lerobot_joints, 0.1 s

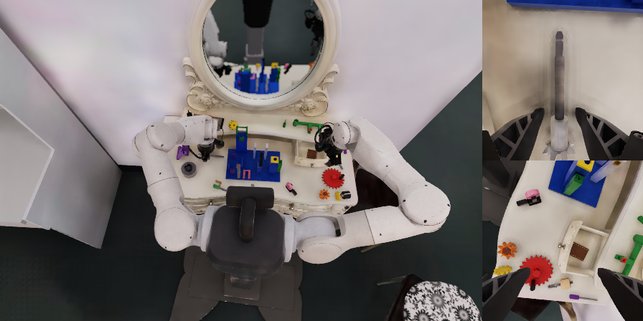R joints -107 26 106 -112 26 9 63, 387 -307 232, 20 10 -98, 94 28 21, 82. L joints 162 66 -121 -79 -56 28 -40, 467 215 16, 1 8 -100, -100 -4 -1, 38. Camera -199 12 1242, 47 2 -88, 6 -100 1
{"right_j1.pos": -106.5, "right_j2.pos": 26.3, "right_j3.pos": 105.5, "right_j4.pos": -112.4, "right_j5.pos": 26.1, "right_j6.pos": 9.1, "right_j7.pos": 63.4, "right_grip.pos": 100, "left_j1.pos": 162.5, "left_j2.pos": 65.7, "left_j3.pos": -121.5, "left_j4.pos": -79.0, "left_j5.pos": -56.0, "left_j6.pos": 28.5, "left_j7.pos": -40.3, "left_grip.pos": 46}

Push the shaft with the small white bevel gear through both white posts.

{"right_j1.pos": -106.5, "right_j2.pos": 26.3, "right_j3.pos": 105.5, "right_j4.pos": -112.4, "right_j5.pos": 26.1, "right_j6.pos": 9.1, "right_j7.pos": 63.4, "right_grip.pos": 100, "left_j1.pos": 162.2, "left_j2.pos": 65.6, "left_j3.pos": -121.2, "left_j4.pos": -79.1, "left_j5.pos": -55.6, "left_j6.pos": 27.8, "left_j7.pos": -40.6, "left_grip.pos": 0}
